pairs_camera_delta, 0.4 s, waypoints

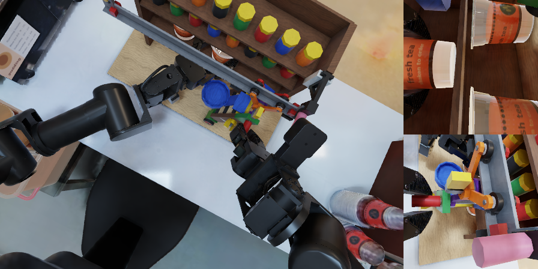R 99 -5 610, -3 -47 88, 82 49 29, 23. L 71 -234 687, 78 -57 25, -59 -81 2, 66. Camera 840, 9 -9 -99

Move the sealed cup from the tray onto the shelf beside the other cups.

R: position x=+0 y=+0 z=+0 rotation rx=+0.1 ry=+0.0 rz=-0.1 grip=-1 | L: position x=+3 y=-1 z=+5 rotation rx=+0.2 ry=-0.1 rz=+0.2 grip=-11
